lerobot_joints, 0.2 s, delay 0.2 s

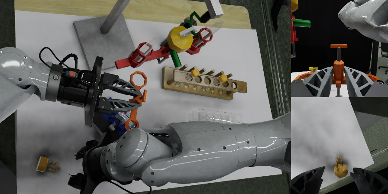R joints -43 -57 -12 -115 -91 -46 37, 191 47 86, 1 33 -94, -87 47 16, 48. L joints 43 -57 0 -66 -66 -38 -64, 312 -65 232, -24 -97 8, -97 24 0, 16. Camera 149 203 924, 22 -38 -90, -10 -93 37
{"right_j1.pos": -42.6, "right_j2.pos": -57.3, "right_j3.pos": -11.7, "right_j4.pos": -115.2, "right_j5.pos": -91.5, "right_j6.pos": -46.3, "right_j7.pos": 37.2, "right_grip.pos": 61, "left_j1.pos": 43.3, "left_j2.pos": -57.1, "left_j3.pos": 0.3, "left_j4.pos": -66.4, "left_j5.pos": -65.9, "left_j6.pos": -38.0, "left_j7.pos": -63.7, "left_grip.pos": 20}

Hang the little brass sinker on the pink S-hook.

{"right_j1.pos": -38.2, "right_j2.pos": -61.7, "right_j3.pos": -17.3, "right_j4.pos": -112.9, "right_j5.pos": -93.6, "right_j6.pos": -43.6, "right_j7.pos": 36.3, "right_grip.pos": 62, "left_j1.pos": 43.3, "left_j2.pos": -57.1, "left_j3.pos": 0.3, "left_j4.pos": -66.4, "left_j5.pos": -65.9, "left_j6.pos": -38.0, "left_j7.pos": -63.7, "left_grip.pos": 0}
